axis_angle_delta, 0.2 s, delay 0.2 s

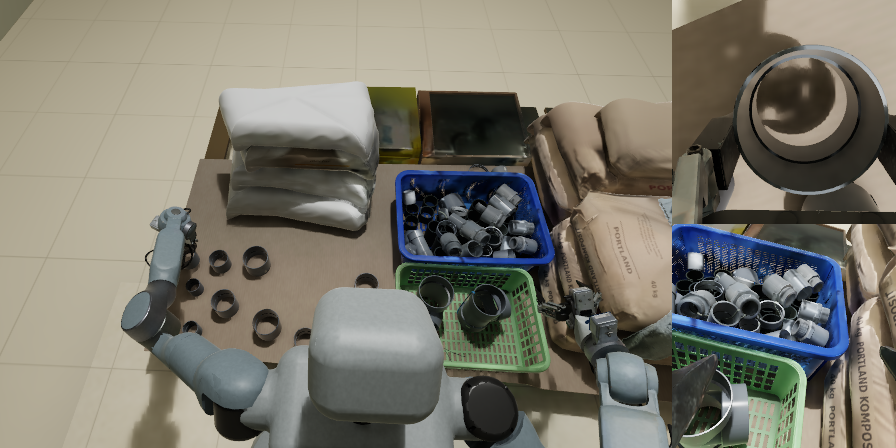R 326 -521 382, 87 0 -50, 15 -95 26, 101. L 529 609 48, 8 19 -98, 94 -35 1, 70. Camera -91 39 1337, 52 2 -85, 4 -100 0

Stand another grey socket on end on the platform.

right position: 0.0 0.0 0.0
left position: -0.1 0.1 -1.8; rotation: 0.46 0.71 0.54 0.3; gripper: 3.6
